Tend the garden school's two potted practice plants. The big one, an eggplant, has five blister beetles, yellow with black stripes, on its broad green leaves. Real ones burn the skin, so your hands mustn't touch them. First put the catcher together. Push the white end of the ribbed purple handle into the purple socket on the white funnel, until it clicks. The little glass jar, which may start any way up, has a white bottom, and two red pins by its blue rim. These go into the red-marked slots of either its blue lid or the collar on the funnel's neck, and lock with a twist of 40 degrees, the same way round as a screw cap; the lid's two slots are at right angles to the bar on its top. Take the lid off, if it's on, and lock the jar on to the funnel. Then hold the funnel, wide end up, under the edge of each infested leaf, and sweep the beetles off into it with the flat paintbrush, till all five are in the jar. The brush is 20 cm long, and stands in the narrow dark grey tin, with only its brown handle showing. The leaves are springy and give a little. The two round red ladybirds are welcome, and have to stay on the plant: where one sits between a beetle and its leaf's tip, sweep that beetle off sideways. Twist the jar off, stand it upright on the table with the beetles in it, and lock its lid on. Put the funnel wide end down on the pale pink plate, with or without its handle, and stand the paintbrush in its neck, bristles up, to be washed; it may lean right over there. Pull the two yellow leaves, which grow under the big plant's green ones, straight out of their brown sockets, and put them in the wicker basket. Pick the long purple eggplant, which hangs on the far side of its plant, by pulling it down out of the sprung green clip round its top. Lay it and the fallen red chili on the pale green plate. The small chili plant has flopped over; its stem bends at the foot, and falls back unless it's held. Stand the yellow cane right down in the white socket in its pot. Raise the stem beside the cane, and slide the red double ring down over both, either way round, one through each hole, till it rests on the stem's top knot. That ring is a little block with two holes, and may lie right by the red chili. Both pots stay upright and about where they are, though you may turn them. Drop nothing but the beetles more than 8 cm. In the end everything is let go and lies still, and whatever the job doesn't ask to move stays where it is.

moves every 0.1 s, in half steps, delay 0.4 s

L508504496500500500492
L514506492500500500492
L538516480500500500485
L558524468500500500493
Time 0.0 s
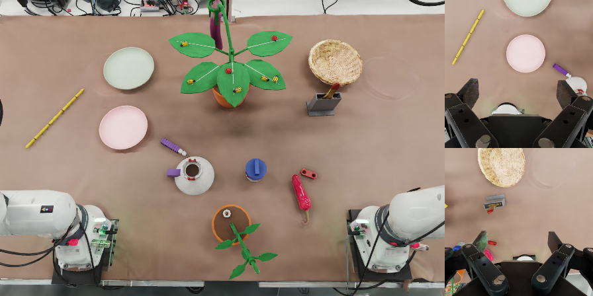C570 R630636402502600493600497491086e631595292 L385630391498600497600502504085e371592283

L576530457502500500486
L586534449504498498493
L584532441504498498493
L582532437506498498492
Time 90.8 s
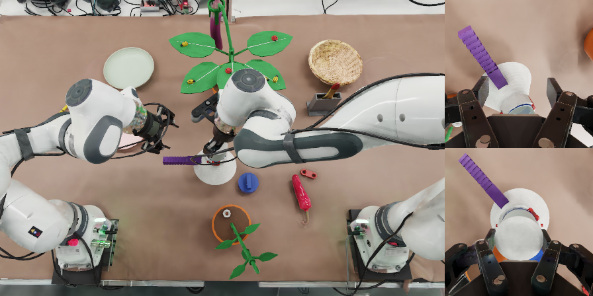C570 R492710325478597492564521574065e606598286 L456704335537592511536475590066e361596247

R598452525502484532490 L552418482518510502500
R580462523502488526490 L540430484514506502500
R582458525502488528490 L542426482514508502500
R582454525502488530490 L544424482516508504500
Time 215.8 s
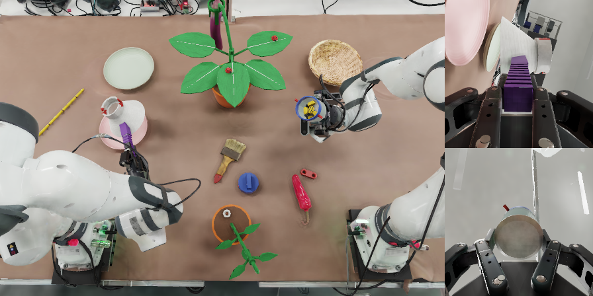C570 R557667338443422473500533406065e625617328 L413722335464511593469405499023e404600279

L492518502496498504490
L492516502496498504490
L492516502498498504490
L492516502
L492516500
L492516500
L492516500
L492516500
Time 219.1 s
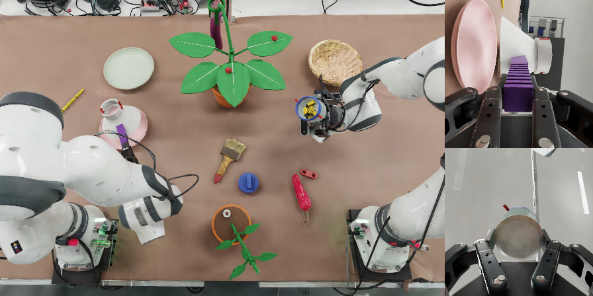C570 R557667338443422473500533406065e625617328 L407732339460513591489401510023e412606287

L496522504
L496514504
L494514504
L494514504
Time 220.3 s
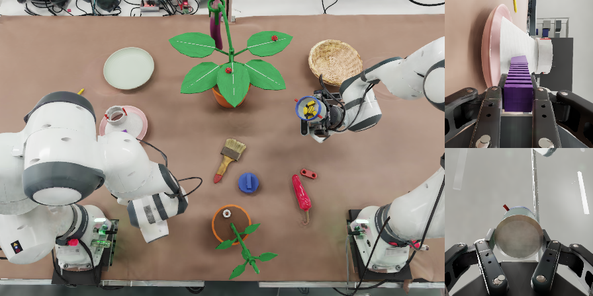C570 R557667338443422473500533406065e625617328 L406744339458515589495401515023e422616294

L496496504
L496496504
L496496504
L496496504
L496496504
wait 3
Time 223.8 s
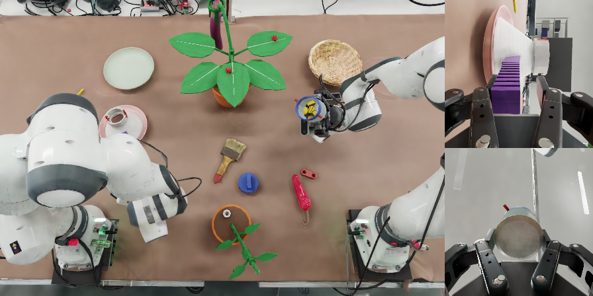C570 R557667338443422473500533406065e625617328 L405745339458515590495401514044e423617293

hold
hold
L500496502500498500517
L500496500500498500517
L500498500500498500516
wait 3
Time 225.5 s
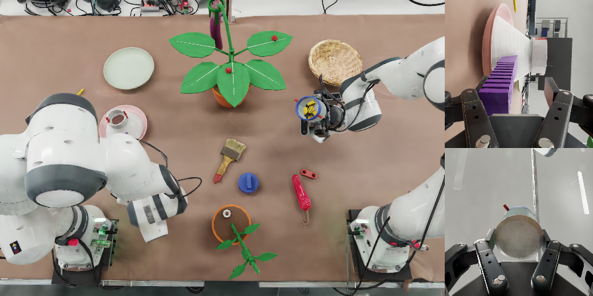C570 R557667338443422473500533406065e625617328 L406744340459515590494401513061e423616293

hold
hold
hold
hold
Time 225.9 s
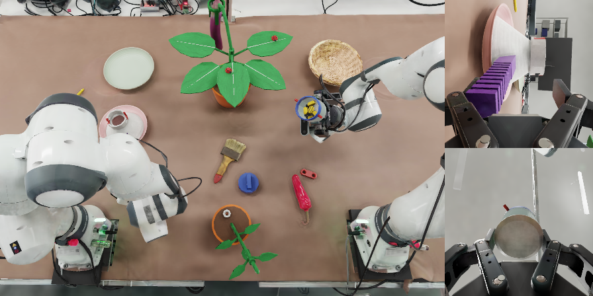C570 R557667338443422473500533406065e625617328 L406744340459515590494401513078e423616293

hold
hold
hold
L498500500500500500508
L500500498500500500508
L500500498500500500508
L500500498
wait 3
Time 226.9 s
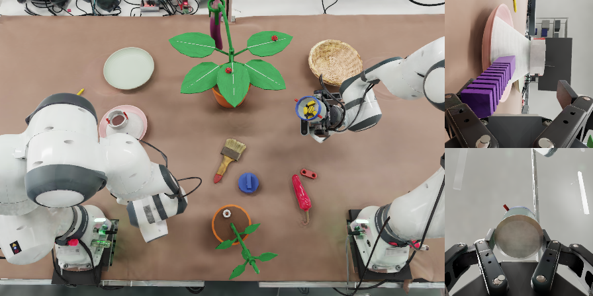C570 R557667338443422473500533406065e625617328 L406744340458515590494401513086e423616293

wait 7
L502498494
L504498488
L512494474
L518492460
L530488442
L541482430
L551480420
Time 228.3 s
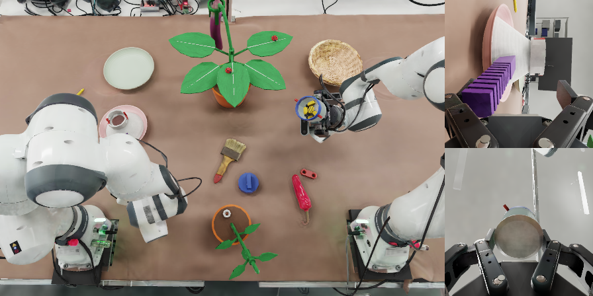C570 R557667338443422473500533406065e625617328 L406744339458515590494401514085e423616293

L559480416
L565482422500498496489
L567484430496494492489
L576486445492488486481
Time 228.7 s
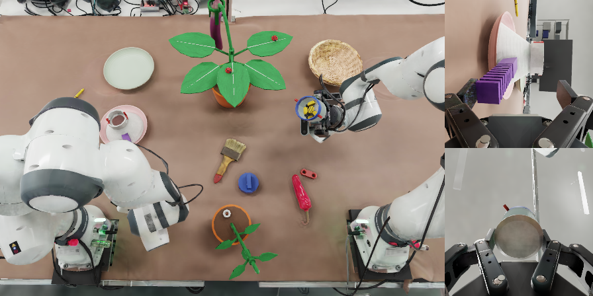C570 R557667338443422473500533406065e625617328 L407743331458516589494401514085e424616290

L584484459488484480491
L594482473484478472483
L600484481478474464491
L602486487474470460483
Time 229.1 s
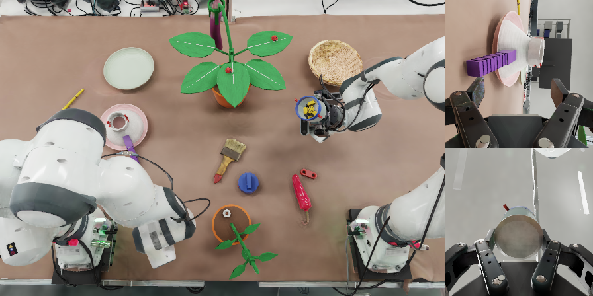C570 R557667338443422473500533406065e625617328 L415742319458518589492402515074e424615285

L602486491472470460492
L602488493472470460492
L604492491472470460500
L606498489472470460500
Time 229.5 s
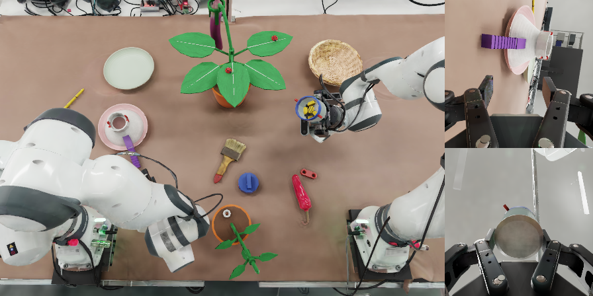C570 R557667338443422473500533406065e625617328 L427740315453529583477405521057e420611283

L608502487472470460500
L580504489480478472500
L580506491480478472500
L584510491478478472500
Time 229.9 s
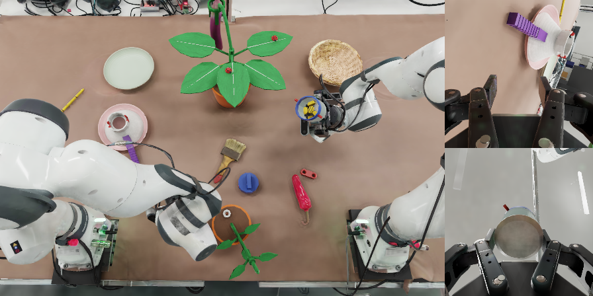C570 R557667338443422473500533406065e625617328 L441738314450549571455415528049e412605284

L570510491482482476500
L582508495480478474500
L590508495478476472500
L576508495480480478500
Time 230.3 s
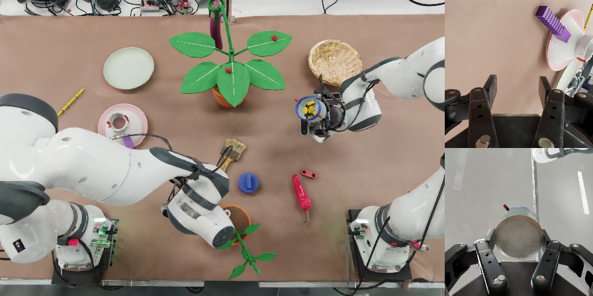C570 R557667338443422473500533406065e625617328 L453738313452564560439426530049e409604285

L584510497480478476500
L590514495476476472500
L578516495480480478500
L586518497478478476500e518524542
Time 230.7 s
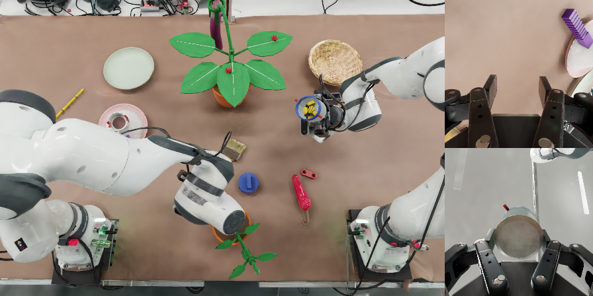C570 R557667338443422473500533406065e625617328 L464739312456575549427438530049e408604287

L594520495478476474500
L584524491478478478500
L594526489478476476500
L602530487476474474500
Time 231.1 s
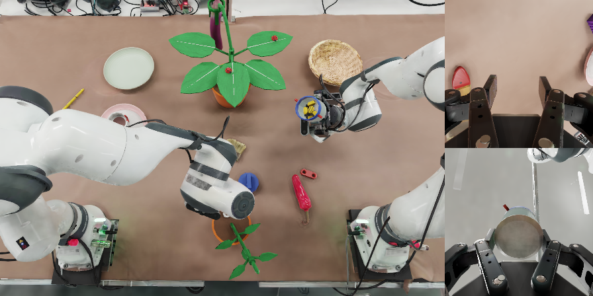C570 R557667338443422473500533406065e625617328 L474738312462584539418450527049e408604289

L594528485478476478500
L600528485478472476500
L606528485476470474500
L596526485478472476500
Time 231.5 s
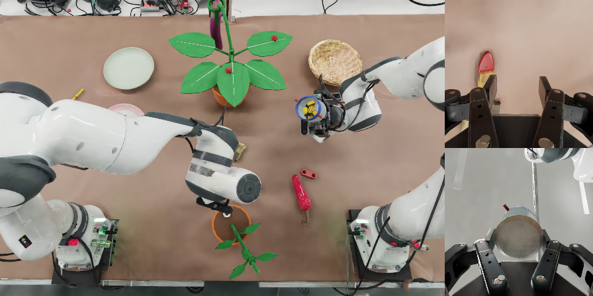C570 R557667338443422473500533406065e625617328 L484738312470591529410463524049e408605292

L596526487478472476500
L590526489480474478500
L586526489480474480500
L572524489484478484500
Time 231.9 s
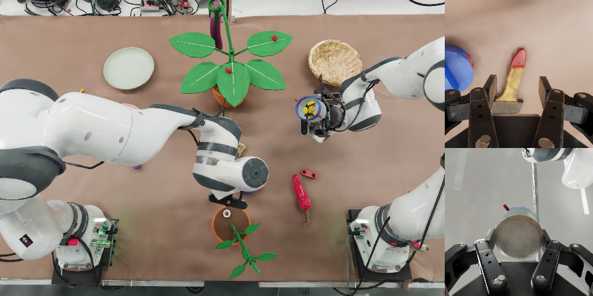C570 R557667338443422473500533406065e625617328 L496738311480596519405477518049e410607295

L564524490484480486500
L558522490486480488500
L554522492486482490500
L550522494486484492500
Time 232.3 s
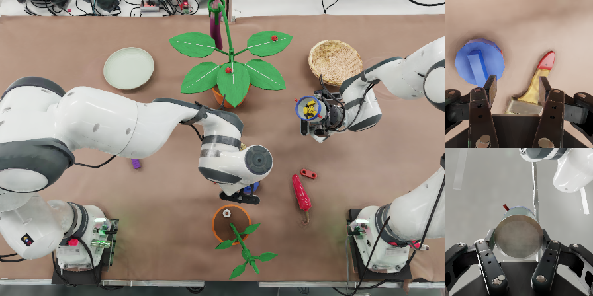C570 R557667338443422473500533406065e625617328 L506739310489599511401488511049e412609299

L546522494488484492500
L540522494488486494500
L540522494488486494500
L540522494488486494500
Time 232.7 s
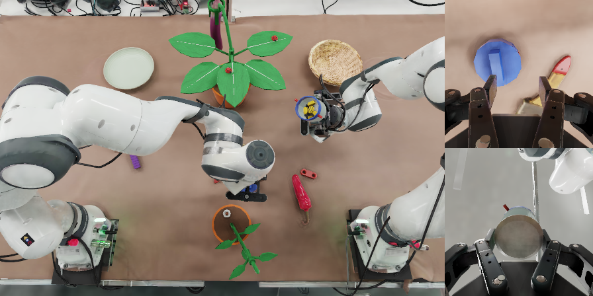C570 R557667338443422473500533406065e625617328 L511739309495600507400494507049e413611300

L538522494488486494500
L532522494490488496500
L526522494490488498500
L524522494492490498500
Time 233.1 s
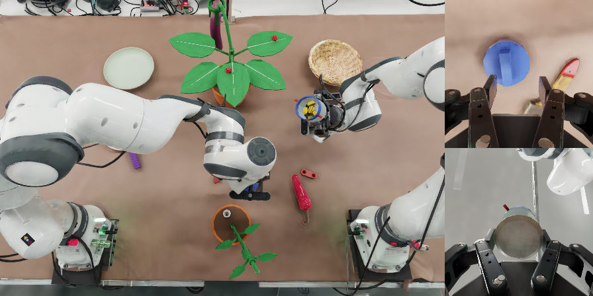C570 R557667338443422473500533406065e625617328 L514739309497600505400497505049e414612301

L524522496492490498500
L522520496492490498500
L522522496492490498500
L522522496492490498500
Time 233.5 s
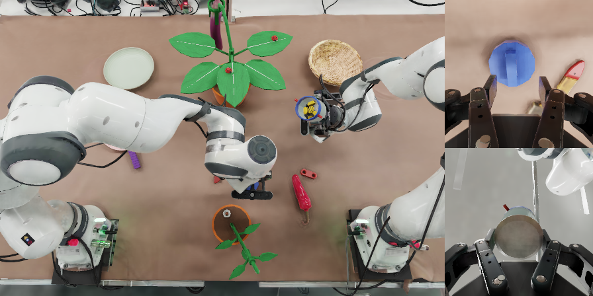C570 R557667338443422473500533406065e625617328 L516739309499600503400499503049e414612302

L522522496492490498500
L520522496492490500500
L520522496492490500500
L518520496492492500500
L516518496494494500500
L514516496494494500500
L512514496494494500500
L512514496494494500500
L512514498494494500500
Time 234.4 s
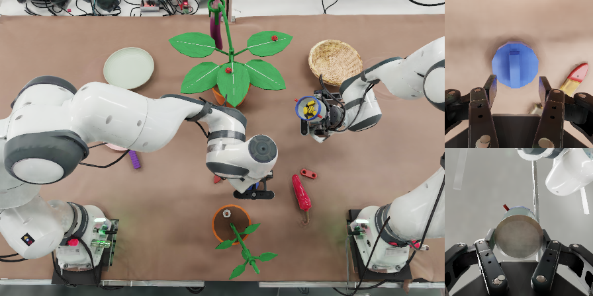C570 R557667338443422473500533406065e625617328 L517740309499600502400499501049e415613302

L512514498496494500500
L512514496496496500500
L512514496496496500500
L512514496496496500500
L512514498496496500500
L512514498496494500500
L510514498496496500500
L510512498496496500500
L508510498
L508508498
L508508498
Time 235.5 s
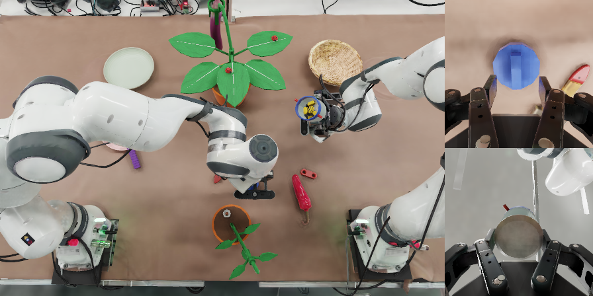C570 R557667338443422473500533406065e625617328 L518741309500600501400500501049e415614303

L508508498
L508508500
L508508500
L506506500
L504504498
L502502498
hold
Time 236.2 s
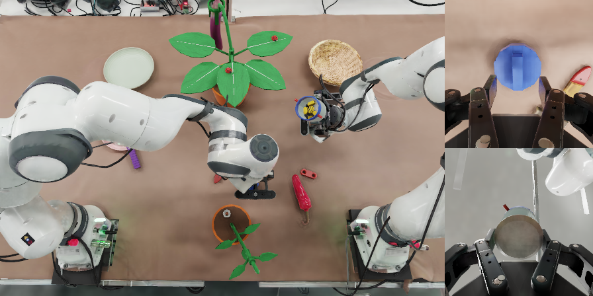C570 R557667338443422473500533406065e625617328 L518741309500600501400500500049e416614303

hold
hold
hold
L500506500
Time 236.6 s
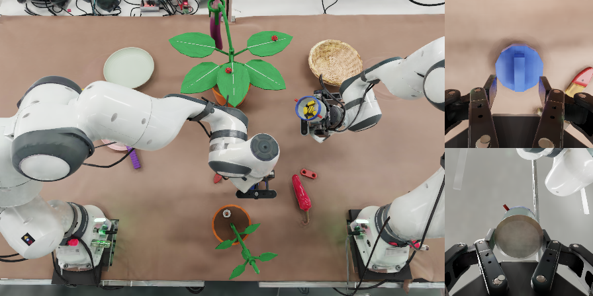C570 R557667338443422473500533406065e625617328 L519742308500600500400500499049e416615304

L500510500
L500522500
L500532500
L500540502
L502544506
L504542510
L504530512506502498500
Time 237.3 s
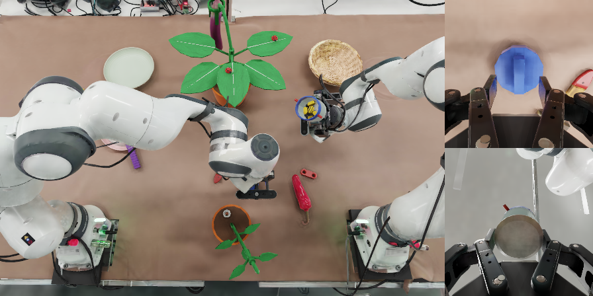C570 R557667338443422473500533406065e625617328 L519743308499600499400499499049e416616304

L506524512508502498500
L506520514510504498500
L506520514510504498500
L506522514510504498500
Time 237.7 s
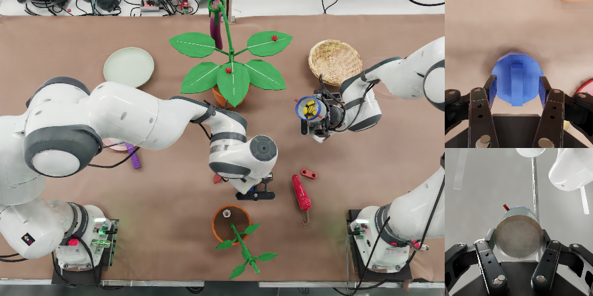C570 R557667338443422473500533406065e625617328 L518749307499600496400499498049e418618306

L506520512510504498500
L506518512510504500500
L506518512510504500500
L506512512510504498500
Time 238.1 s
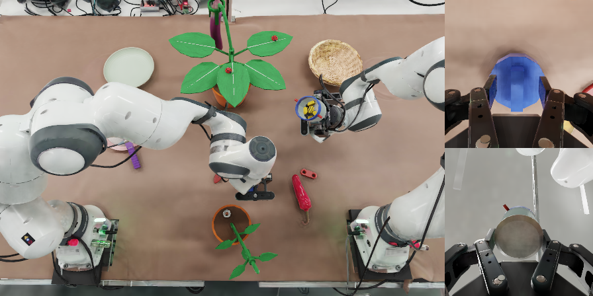C570 R557667338443422473500533406065e625617328 L518751307499600496400499497049e419620307

L506510514510504498500
L504506514510504498500
L504504514510504498500
L504504514510504498500
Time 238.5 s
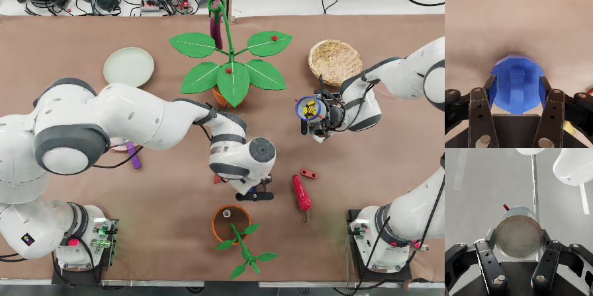C570 R557667338443422473500533406065e625617328 L518753307499600495400499497049e420621308

L504504512510504498500
L504504512510504500500
L504504512510504500500
L504504512510504500500
L502504512510504500500
L502506512510504500500
L502504510508504500500
L502502510508502500460
L502502510508502498460
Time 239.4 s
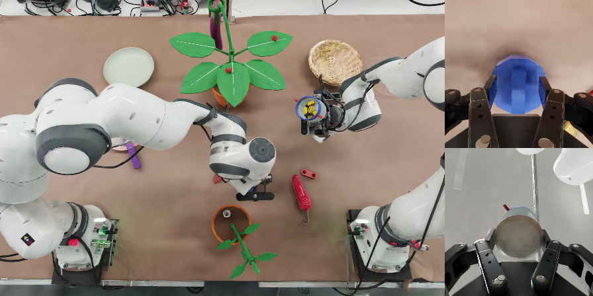C570 R557667338443422473500533406065e625617328 L518754307499600496400499497049e420621308

L502502510506502500460
L502502510506502500470
L502502508506502500485
L500502508506502500485
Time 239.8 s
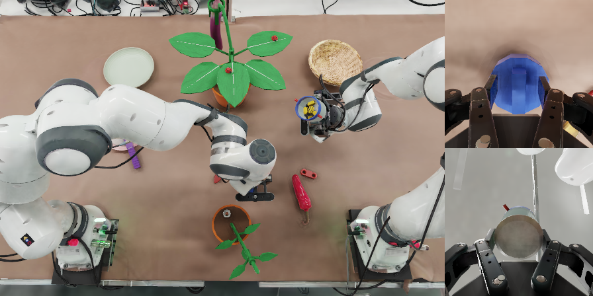C570 R557667338443422473500533406065e625617328 L519754307499600497400499498039e421622308

L500502508506504500485
L500502508506504500490
L500502508506504500490
L500502508506504500490
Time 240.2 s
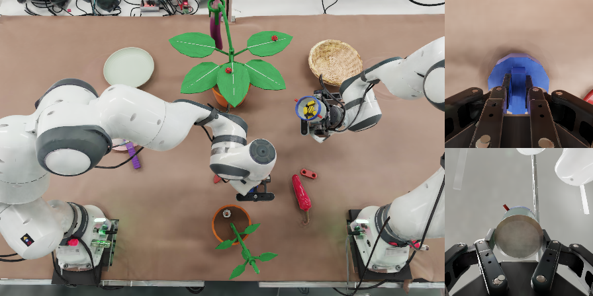C570 R557667338443422473500533406065e625617328 L519754307499600497400499498015e421622308

L500502508506504500490
L500502508506502500490
L500502506
L498504506
L496504506
L494504506
L494504504
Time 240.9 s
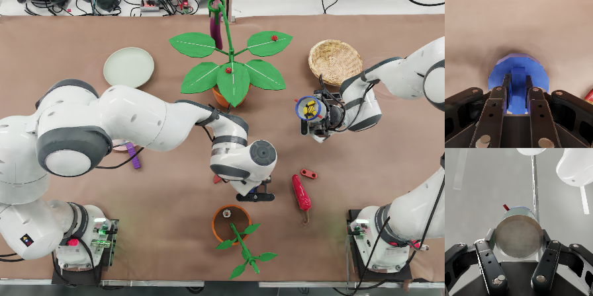C570 R557667338443422473500533406065e625617328 L519754308499600499400499499015e421622307

L494504504
L494504504
L494504504
L494504504
L494498504
L494494504
L494480504
L494466504
L494444506500498500490
L494422504500496498490
L494398504498488498490
L492384500494480496490
L494374500490468494490
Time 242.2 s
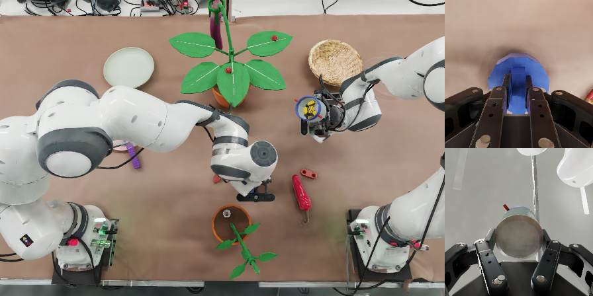C570 R557667338443422473500533406065e625617328 L520754308500600499400500499015e421621307

L494372500488460492490
L496374500486454490490
L496376500486452488490
L496378498486450488490
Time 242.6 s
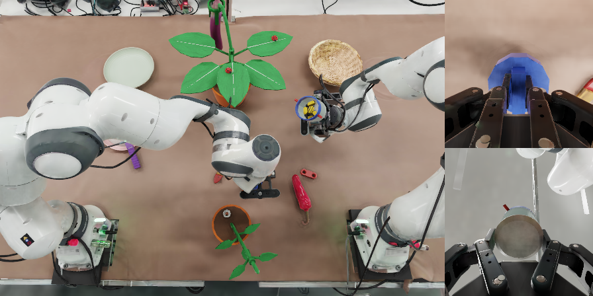C570 R557667338443422473500533406065e625617328 L522744309502600499400502494015e418618305

L494378498484450488490
L494378496484450488490
L494380496484448488490
L494380496486448488490
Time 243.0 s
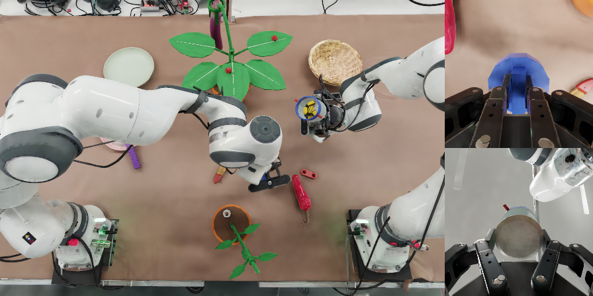C570 R557667338443422473500533406065e625617328 L525730311509600496404507475015e413612303

L494380494486448488490
L494378492484450486490
L494376492484450486490
L494374494484450486490
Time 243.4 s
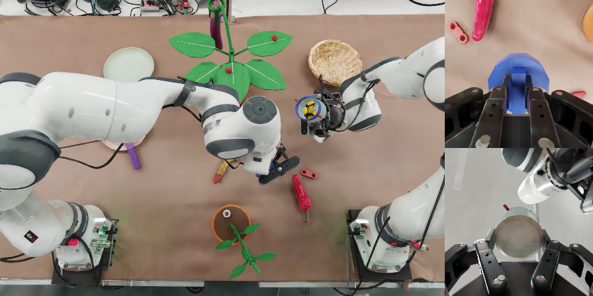C570 R557667338443422473500533406065e625617328 L529714312518598493414512450015e407607299

L492374494486448486490
L492374490486448486490
L490374488484448486490
L490374488484450486490
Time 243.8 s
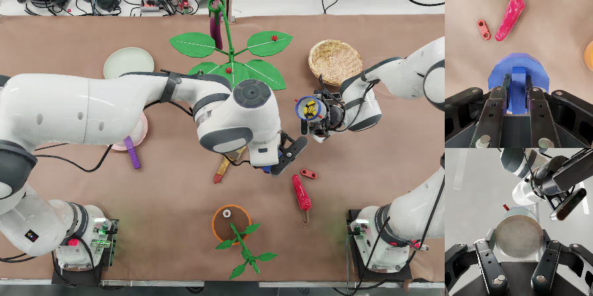C570 R557667338443422473500533406065e625617328 L531696313528596493433514427015e401601293

L490376492484450486490
L490376494484450488490
L490378494484450488490
L492386496484450486490
